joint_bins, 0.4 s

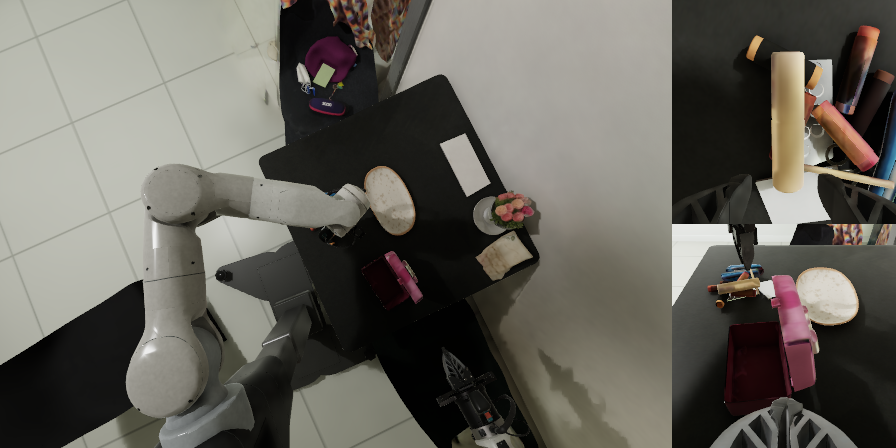R joints -52 -53 65 -80 14 16 84, 455 -98 206, 0 87 -50, 100 0 0, 0. L joints 3 -18 15 -101 20 -36 -67, 374 326 93, 0 0 -100, -37 93 0, 36. Camera 316 275 940, 4 6 -100, 91 -42 1

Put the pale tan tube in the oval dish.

128 128 128 128 128 128 128 0 132 129 130 126 134 131 134 108
